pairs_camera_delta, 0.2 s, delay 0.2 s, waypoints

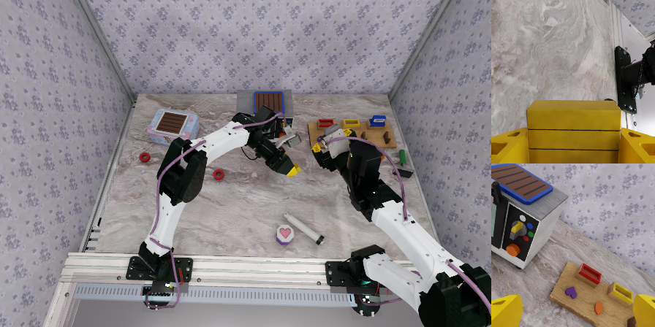R 253 -69 826, -18 -65 74, 85 -48 -22, 72. L 148 18 895, 78 60 19, 2 28 -96, 50. Camera 906, -2 -53 -85

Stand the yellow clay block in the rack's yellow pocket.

R: position x=-40 y=+35 z=-20 rotation rx=+7.3 ry=-4.6 rz=-5.5 grip=+3 | L: position x=-13 y=-27 z=-28 rotation rx=-7.7 ry=+7.2 rz=-6.1 grip=-11
